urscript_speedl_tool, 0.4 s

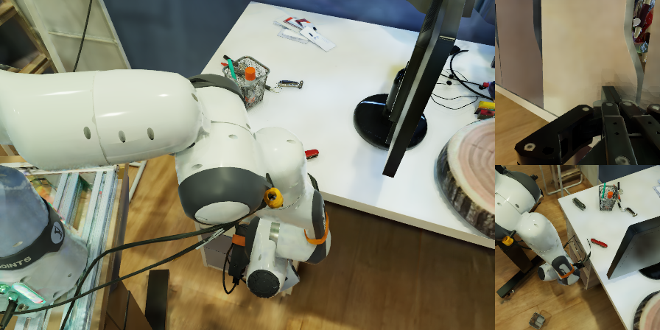R 89 1028 555, 17 69 70, 18 -72 67, 1. Camera 749, 0 78 62, 100 0 0

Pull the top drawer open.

speedl(in_tool([0.101, 0.027, -0.176, -0.33, 0.15, -0.12]), a=5)
rq_move(128)
